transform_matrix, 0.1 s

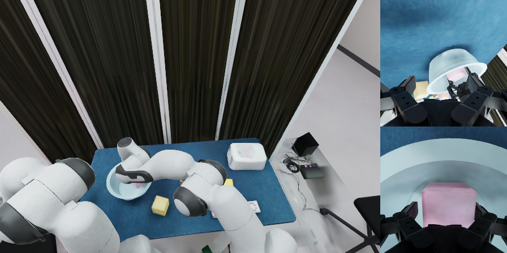R 483 311 53, 0 0 -100, -69 -72 0, 85. L 333 536 160, 35 -65 -68, 93 18 32, 85. Camera -111 20 1106, 69 -2 -72, -1 -100 2
right matrix: 0.720 -0.694 0.005 0.483 -0.694 -0.720 -0.003 0.311 0.006 -0.001 -1.000 0.053; gripper: 0.085
left matrix: 0.085 0.932 0.353 0.333 0.743 0.177 -0.645 0.536 -0.664 0.317 -0.677 0.160; gripper: 0.085

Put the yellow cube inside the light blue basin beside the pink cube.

right matrix: 0.721 -0.693 -0.002 0.480 -0.693 -0.720 -0.007 0.311 0.004 0.007 -1.000 0.063
left matrix: 0.085 0.932 0.353 0.333 0.743 0.177 -0.646 0.536 -0.664 0.317 -0.677 0.160
